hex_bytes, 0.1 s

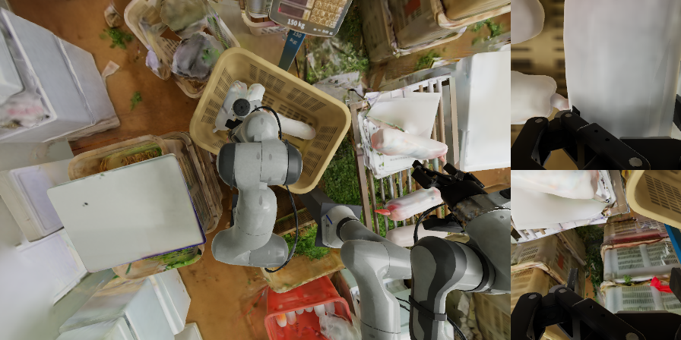R 511 606 -95, 6 89 45, -99 2 10, 87. L -47 1188 84, 0 100 -1, -89 1 45, 82. Camera 1051, 0 98 -18, 100 0 0

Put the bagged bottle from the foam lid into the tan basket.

80080080080080080000E80080291780080080083A
